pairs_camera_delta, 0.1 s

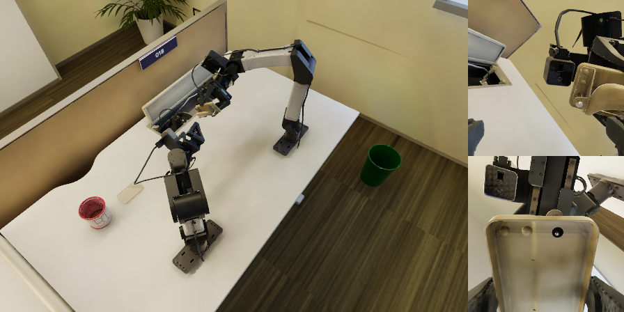R -92 -174 1143, -37 84 -40, 63 54 56, 52. L -164 -93 1157, 12 -85 51, 64 -33 -70, 81. Camera 1095, 0 -59 -81

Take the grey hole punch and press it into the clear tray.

R: grip=-11 | L: position x=+16 y=-12 z=-39 rotation rx=+9.3 ry=-3.7 rz=+5.9 grip=+1
